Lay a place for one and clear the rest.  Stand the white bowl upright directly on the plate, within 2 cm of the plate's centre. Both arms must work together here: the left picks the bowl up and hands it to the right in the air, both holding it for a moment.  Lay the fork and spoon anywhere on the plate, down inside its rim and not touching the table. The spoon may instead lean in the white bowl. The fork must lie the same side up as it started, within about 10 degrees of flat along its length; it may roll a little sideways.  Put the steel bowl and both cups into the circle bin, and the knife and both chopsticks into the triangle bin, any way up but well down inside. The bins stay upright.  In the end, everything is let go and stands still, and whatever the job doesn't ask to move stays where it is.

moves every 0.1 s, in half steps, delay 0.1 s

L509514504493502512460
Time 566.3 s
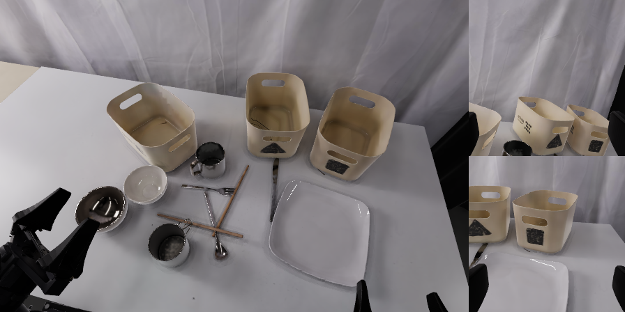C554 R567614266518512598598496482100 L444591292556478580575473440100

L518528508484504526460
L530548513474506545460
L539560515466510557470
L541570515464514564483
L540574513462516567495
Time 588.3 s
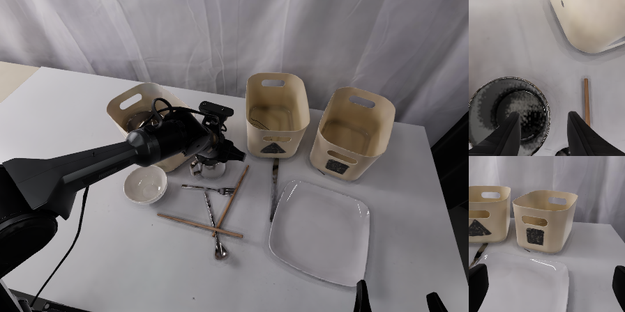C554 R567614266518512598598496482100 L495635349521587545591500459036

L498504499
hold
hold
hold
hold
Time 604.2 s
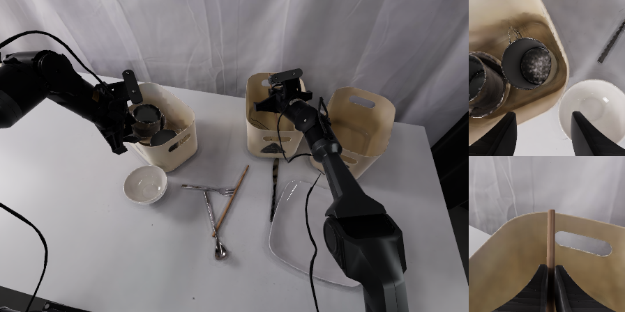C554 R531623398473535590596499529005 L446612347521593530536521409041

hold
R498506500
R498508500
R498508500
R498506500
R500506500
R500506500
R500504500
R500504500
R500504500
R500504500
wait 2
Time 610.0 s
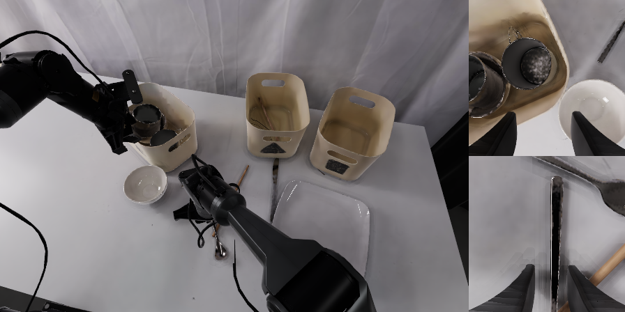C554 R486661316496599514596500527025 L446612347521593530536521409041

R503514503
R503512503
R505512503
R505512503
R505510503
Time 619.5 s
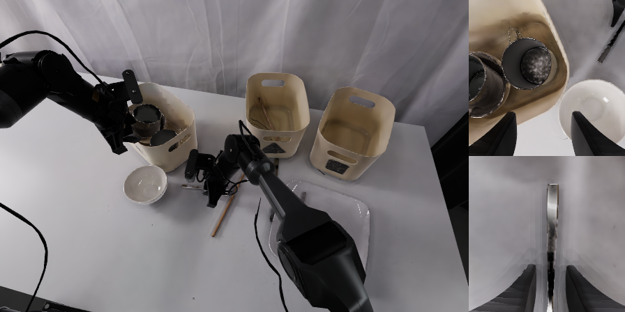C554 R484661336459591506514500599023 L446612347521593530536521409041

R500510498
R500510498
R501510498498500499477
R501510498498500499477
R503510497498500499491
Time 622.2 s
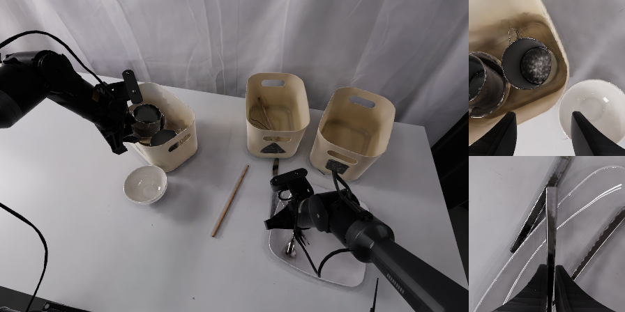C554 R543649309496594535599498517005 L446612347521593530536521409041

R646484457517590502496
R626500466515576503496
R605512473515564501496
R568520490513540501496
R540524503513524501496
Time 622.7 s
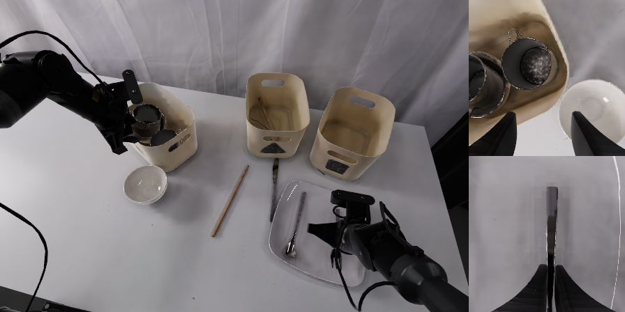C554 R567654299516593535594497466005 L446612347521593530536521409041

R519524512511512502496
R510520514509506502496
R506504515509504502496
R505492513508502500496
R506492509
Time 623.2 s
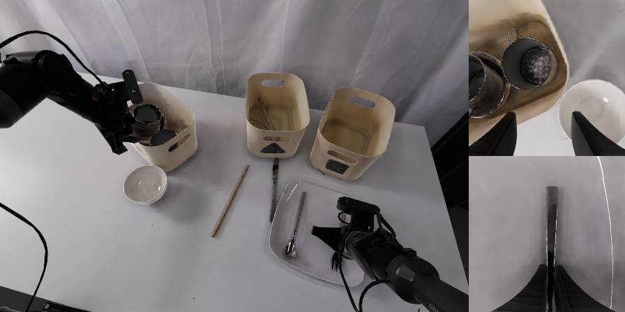C554 R569659299516592536593498463005 L446612347521593530536521409041

R506490507
R506490507
R506490507
R505490505
R505492505
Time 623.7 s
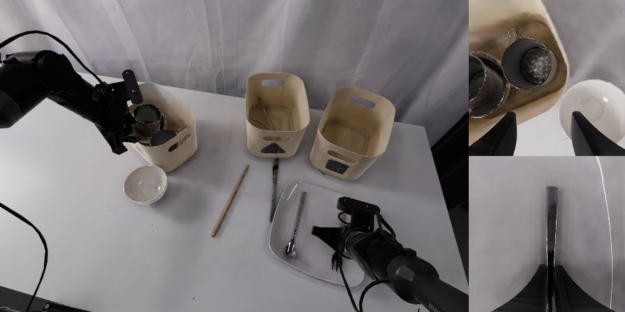C554 R569659299517592537593498463005 L446612347521593530536521409041

R503492505
R501492506
R499492504
R499494504
R499496504
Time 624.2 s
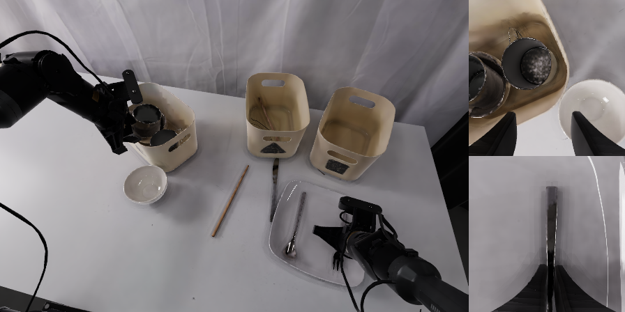C554 R570659300517591537593498462005 L446612347521593530536521409041

hold
hold
R500498500500500500518
R500500500500500500518
R498478492500500500512
R495458487
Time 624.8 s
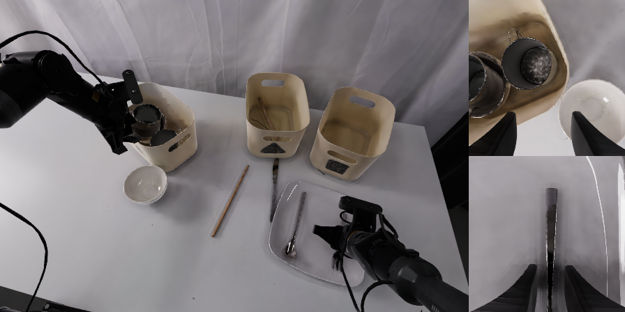C554 R570658300517591539593499462021 L446612347521593530536521409041

R487448489
R478448495496498499500
R449456535492492500500
R424464569488486503500
R406476596486484503500
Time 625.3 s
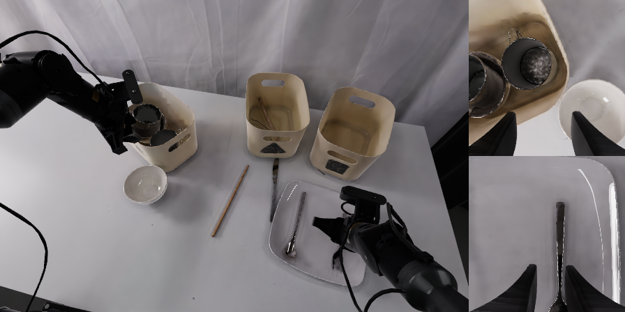C554 R564646305516591539593499464022 L446612347521593530536521409041

R399490602482484504500
R397500605482482502510
R395502605482482502510
R402508597482482502505
R406514590482484504500
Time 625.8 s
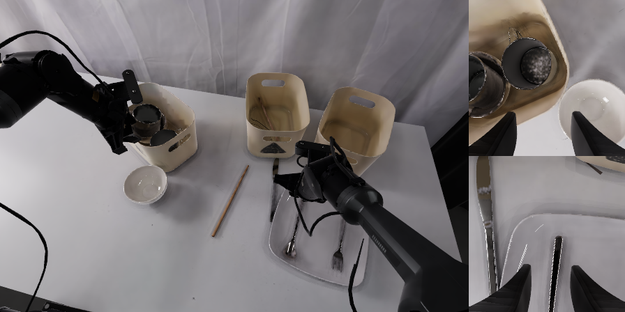C554 R543644330509594534597499475031 L446612347521593530536521409041

R426530569484486504500
R443540553484486502500
R467534524488490501500
R483522506490494500500
R490512494494496499500
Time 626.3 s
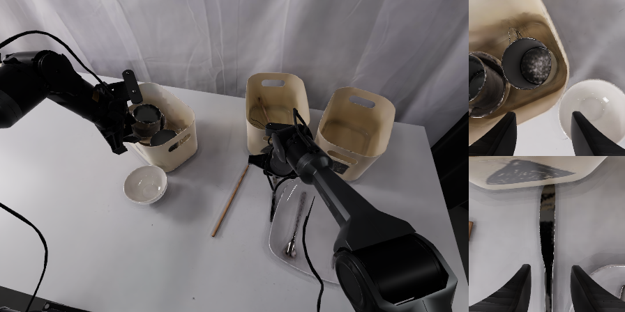C554 R533648342505596528598500482031 L446612347521593530536521409041

R492506494
R492506494
R492508494
R492506494
R495506495
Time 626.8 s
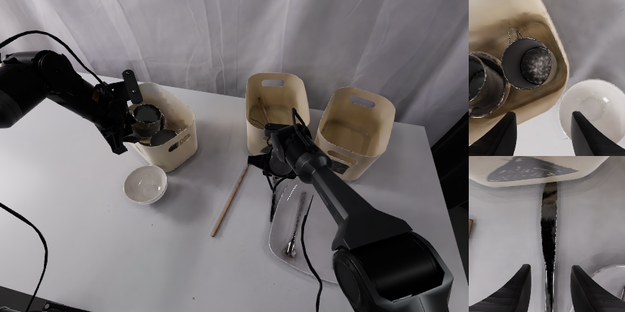C554 R532649341505596527599499483031 L446612347521593530536521409041

R498502499
hold
hold
hold
hold
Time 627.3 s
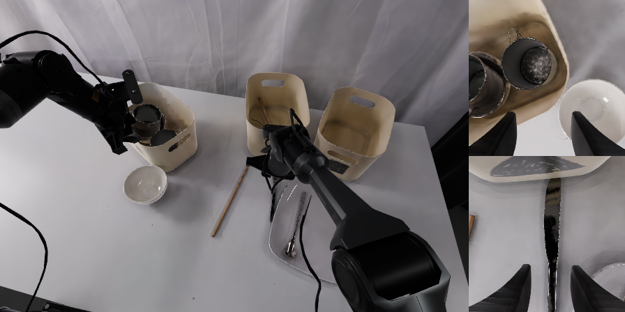C554 R532649341505596526599499484031 L446612347521593530536521409041

R503526503
R504550507500498500500
R504564509
R506568509
R506556507
R508544506
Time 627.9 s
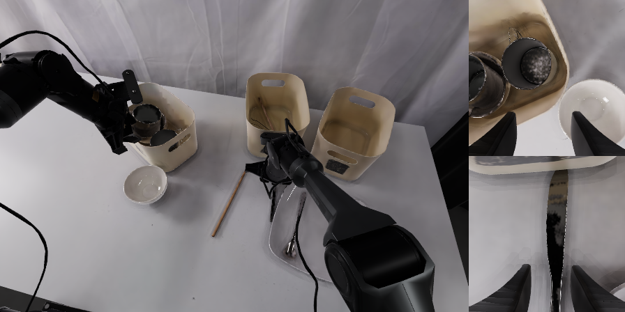C554 R531660342505597525599499485031 L446612347521593530536521409041

R508526506
R509514504
R511514502
R510514500
R510514500
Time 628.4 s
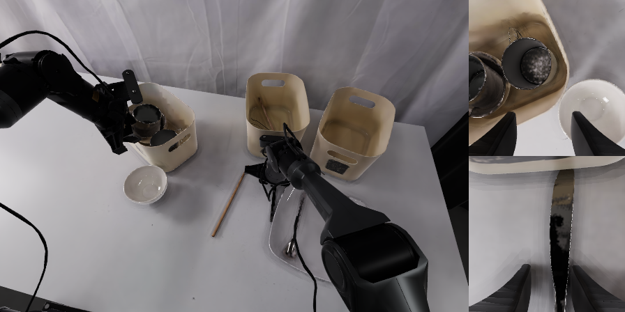C554 R531661343504596527599500486031 L446612347521593530536521409041

R510514500
R510514498
R510514498
R510514498498500499469
R509512496498500499469
R504512493498500499484
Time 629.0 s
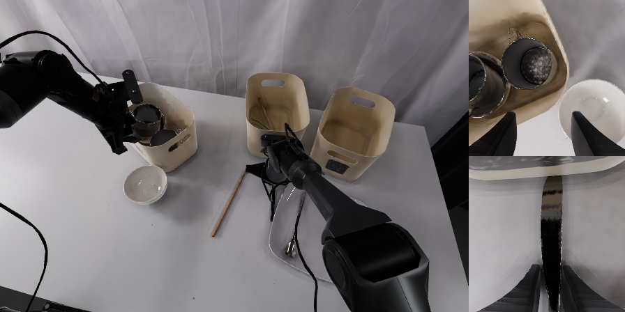C554 R532661344504596528599500485014 L446612347521593530536521409041

R503512493496500499487
R503512493496500499487
R503512493496500499487
R503512493
R503512493
R503512493
R503512493
R486502483498500500490
R467494475500500500490
R456484461502500500490
R448472453502498500490
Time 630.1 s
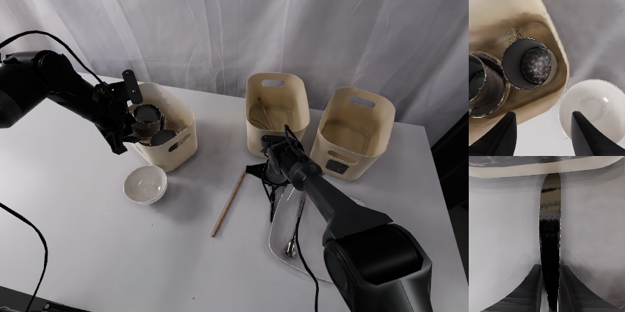C554 R530661341505596529599500485014 L446612347521593530536521409041

R442446446509494502490
R442420446517492502490
R449376457530490503490
R455344467540486503490
R470324495548484503490
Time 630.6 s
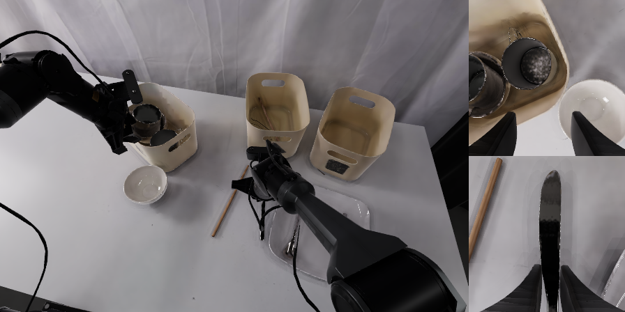C554 R521649328504593536600499491014 L446612347521593530536521409041

R481318515552482502490
R494326551549482501490
R503334573549482499490
R511342598547482499490
R516344611549484499490
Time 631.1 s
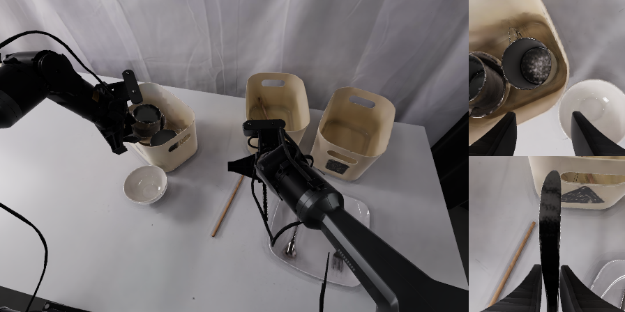C554 R521621338499580561600500502014 L446612347521593530536521409042

R520352621547486497490
R519364623545486498490
R520376627543486498490
R520378629545486500490
R521392631547486499490
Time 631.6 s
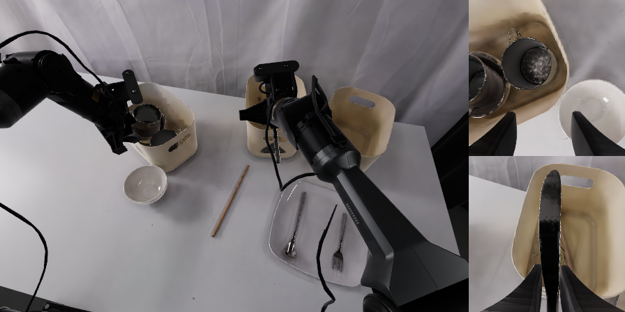C554 R526601365495561579599495510014 L446612347521593530536521409041

R523402630549488499490
R519438617545488500490
R516470603540490503490
R509520580526492506490
R503552563516494506490
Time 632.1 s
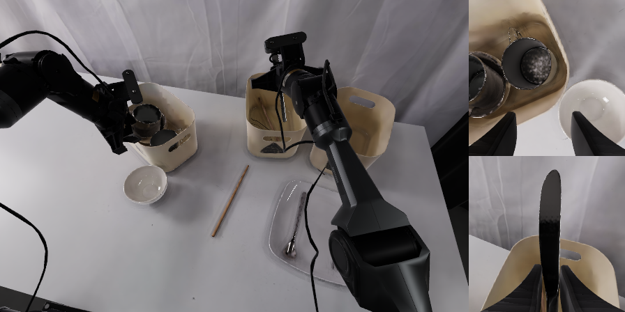C554 R531602390489543590598492515014 L446612347521593530536521409041

R495572538502496508490
R491578523494496508490
R488558509491498506490
R488536503493498506490
R490512500
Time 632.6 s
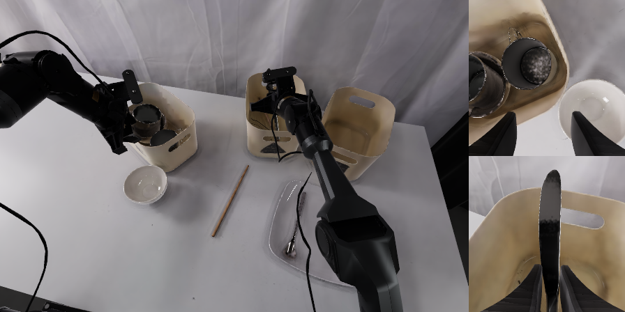C554 R531630394487553584598497517013 L446612347521593530536521409041

R490500500503500503490
R490490502507500503490
R491484506509500504490
R489470507511498504490
R489462507511498504490
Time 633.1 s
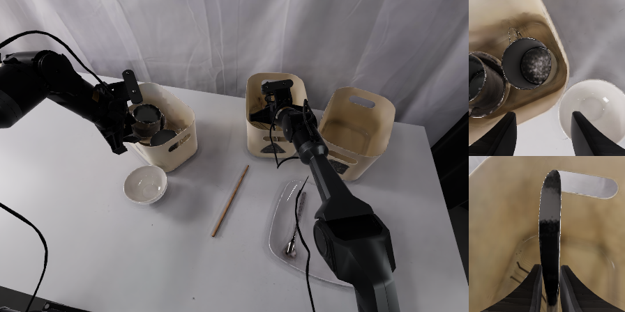C554 R532638393487556582599497517014 L446612347521593530536521409042

R489454505511498504490
R491450504511500504490
R491452504511500504490
R491448506511500504490
R491450506511498502490
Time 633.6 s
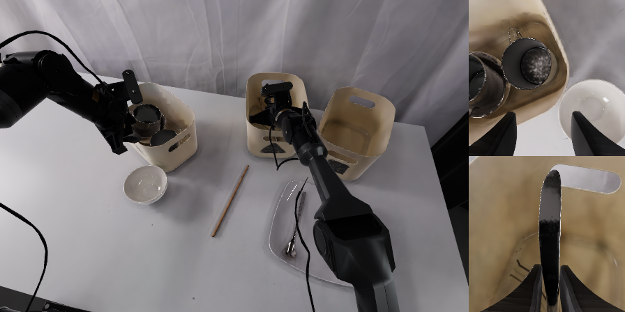C554 R531638393487555582599498517013 L446612347521593530536521409042

R491458504509498502490
R492470502506498501490
R494484501
R496496501
hold
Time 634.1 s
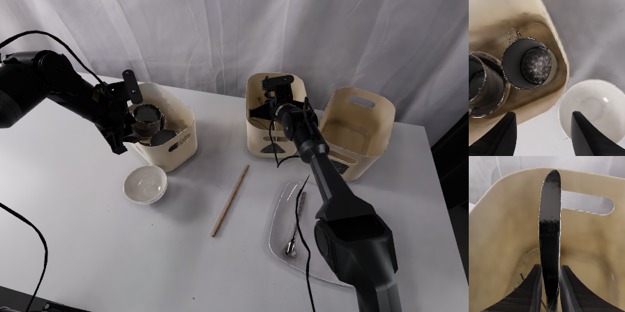C554 R530632394486552585598498517013 L446612347521593530536521409042

hold
R500504500
hold
R500504500
R500506500
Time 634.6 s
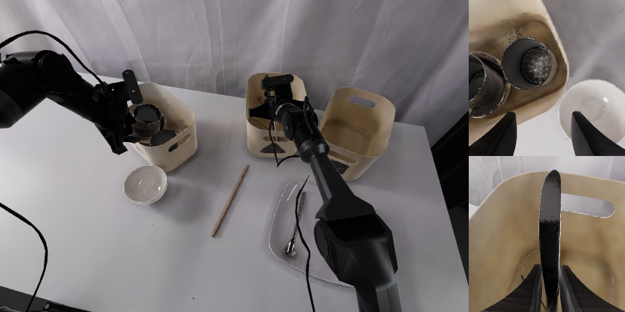C554 R530631394486551585598498518013 L446612347521593530536521409042

R500506500
R500506500
R500506498
R501506498
R501506498
R501506498
R500506498
R500504498
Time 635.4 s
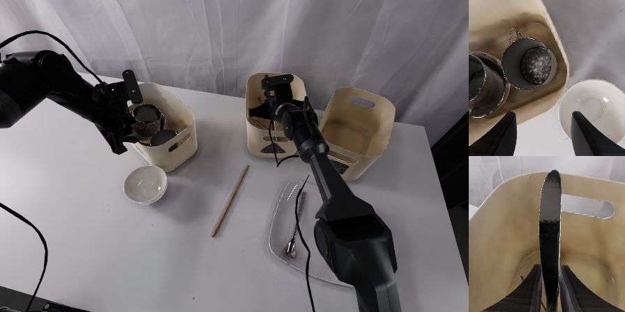C554 R530632394486551585598498518013 L446612347521593530536521409042

hold
hold
hold
hold
hold
R500496500500500500514
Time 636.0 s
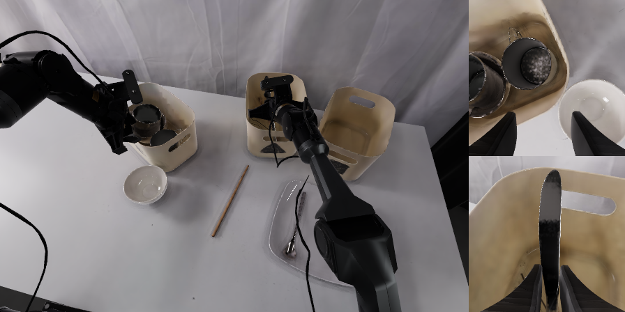C554 R530632394486552584598498518013 L446612347521593530536521409042

R500494500502500500512
R502484483502500500508
R506472466
R505456462500500502500
R505442468499502502500
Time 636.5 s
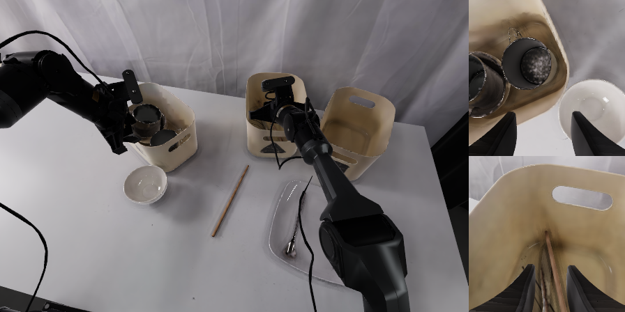C554 R531629389486553584598498518024 L446612347521593530536521409042

R492428457488510503500
R482424441476516504500
R470436407466526504500
R455444381462530505500
R448470368460536505500
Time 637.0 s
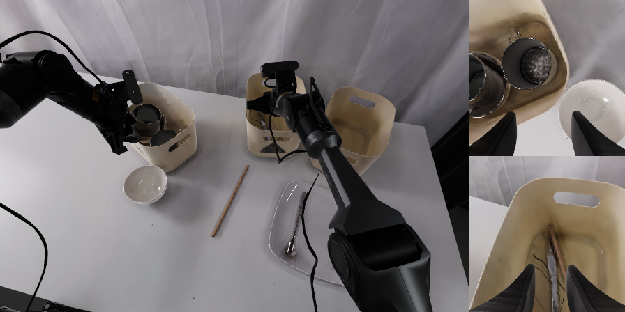C554 R526613376493564577600502507024 L446612347521593530536521409042

R449500362458538504500
R453554373455540502500
R458590383455542502500
R462624410458540504500
R469640431462540503500
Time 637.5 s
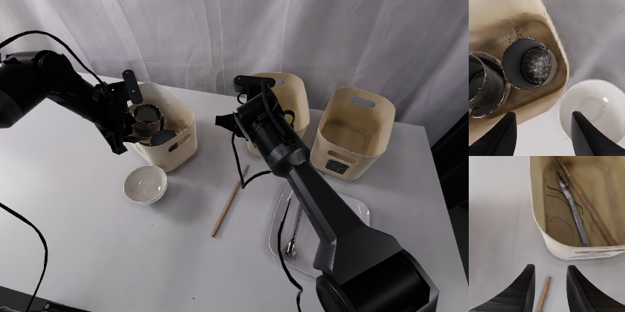C554 R512620350507583556598504482024 L446612347521593530536521409042

R476644452466536502500
R481646461467534500500
R486626468473528498500
R488604474478524501500
R492558485486514501500
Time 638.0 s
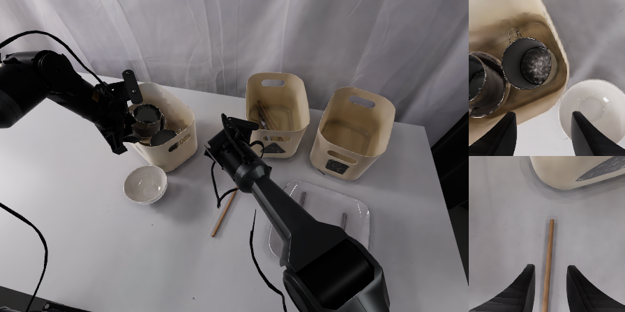C554 R507646342515592536593500462024 L446612347521593530536521409042

R498526492494508501500
R503508497496506499500
R504506499
R505506497
R505510495
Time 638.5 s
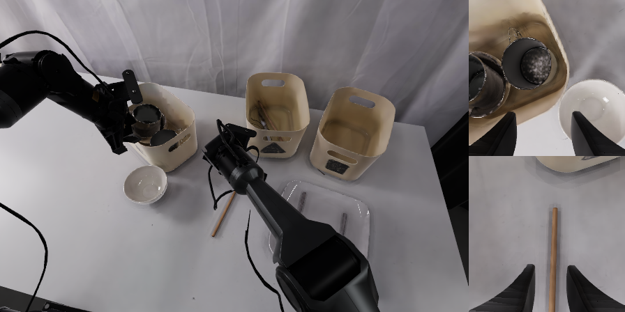C554 R506648342515593535592500460024 L446612347521593530536521409042

R505510495
R503506497
hold
hold
hold
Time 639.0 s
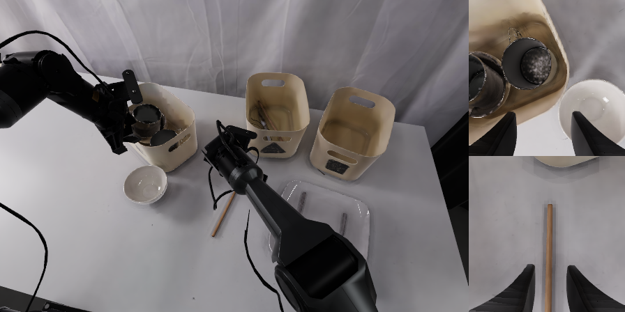C554 R507649341516593533591499459024 L446612347521593530536521409042

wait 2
R504524507
R507548513
R510562514
R512566516
R511554514
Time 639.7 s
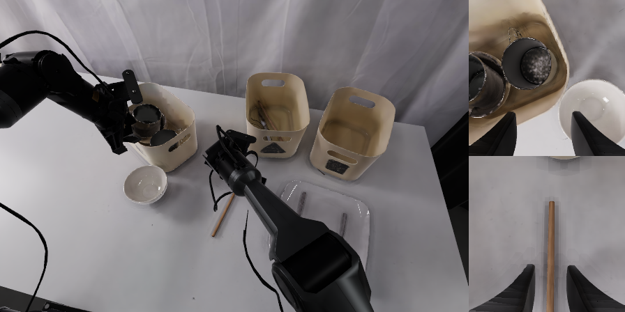C554 R507657342516593532591498458024 L446612347521593530536521409042

R511544512
R511526510
R510514508
R509510504
R511510504
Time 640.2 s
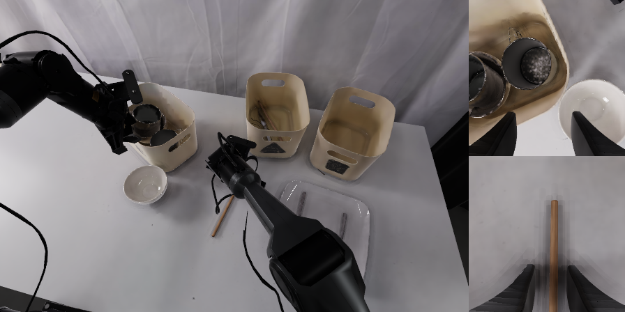C554 R507661343516593533591499458024 L446612347521593530536521409042

R511510502
R510510500
R508510498
R507508496
R505508497498502499476
